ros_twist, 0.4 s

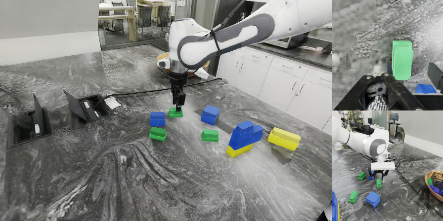R 686 -18 58, -3 1 -100, -70 72 3, 56. Camera 375 574 499, 43 -70 -57, -84 -55 4

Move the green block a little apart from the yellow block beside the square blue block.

twist: {linear: {x: 0.000, y: 0.000, z: -0.002}, angular: {x: -0.01, y: 0.00, z: 0.01}}
gripper: {position: 0.056}
